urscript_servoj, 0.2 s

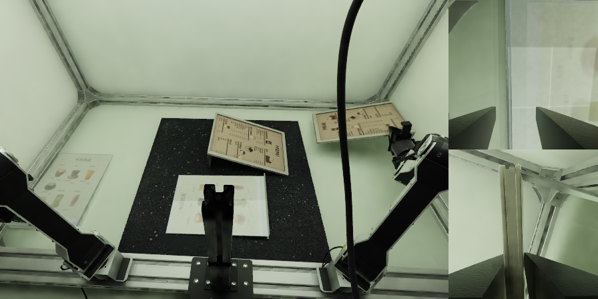R joints -42 121 54 59 -36 70, 452 -557 134, 99 -10 -13, -15 -26 -95, 10. L joints 66 103 65 -52 -2 -24, 122 575 53, -4 1 -100, 100 -1 -4, 30. Camera -158 -11 684, 67 3 -74, 5 -100 0
servoj([-0.7266, 2.1069, 0.9488, 1.0288, -0.6295, 1.2244]) # right
rq_move(227) # right
servoj([1.1508, 1.7999, 1.1311, -0.9107, -0.0282, -0.4214]) # left
rq_move(167) # left

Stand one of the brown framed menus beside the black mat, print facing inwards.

servoj([-0.6144, 1.9719, 0.8161, 1.0588, -0.5222, 1.2980]) # right
rq_move(255) # right
servoj([1.0409, 1.6351, 1.0185, -0.9262, 0.0223, -0.5120]) # left
